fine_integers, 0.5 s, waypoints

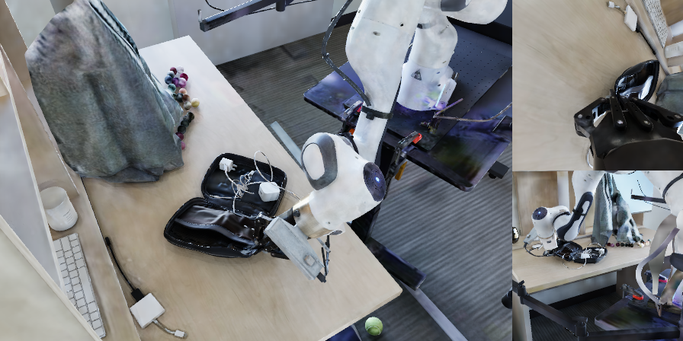R 737 8 39, 39 -49 -78, 11 -82 56, 6. Camera 1096 345 877, -48 -45 -75, -68 73 0
73691,771,3935,25123,2971,4659,581

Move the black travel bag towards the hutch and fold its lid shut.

79007,4905,8386,24930,790,9250,0
